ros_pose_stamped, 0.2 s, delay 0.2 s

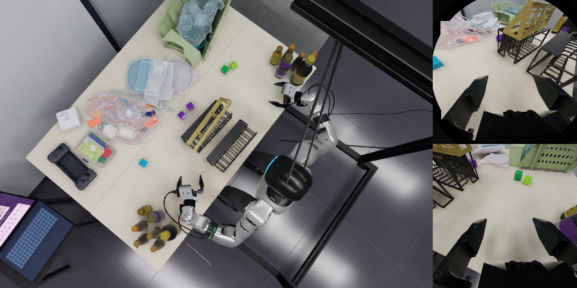R 236 -334 57, 85 29 -44, 35 -94 6, 80. L 289 194 70, 58 -73 -36, -75 -65 13, 80. Camera 157 174 1410, 10 -12 -99, -78 -62 0
right_pose: {position: {x: 0.2360, y: -0.3339, z: 0.0573}, orientation: {x: -0.833, y: -0.165, z: -0.523, w: 0.068}}
right_gripper: {position: 0.0798}
left_pose: {position: {x: 0.2892, y: 0.1943, z: 0.0702}, orientation: {x: 0.765, y: -0.306, z: 0.491, w: 0.283}}
left_gripper: {position: 0.0798}

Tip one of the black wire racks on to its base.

right_pose: {position: {x: 0.2335, y: -0.3102, z: 0.0543}, orientation: {x: -0.821, y: -0.206, z: -0.528, w: 0.058}}
right_gripper: {position: 0.0244}
left_pose: {position: {x: 0.2856, y: 0.1906, z: 0.0689}, orientation: {x: 0.757, y: -0.313, z: 0.501, w: 0.279}}
left_gripper: {position: 0.0240}
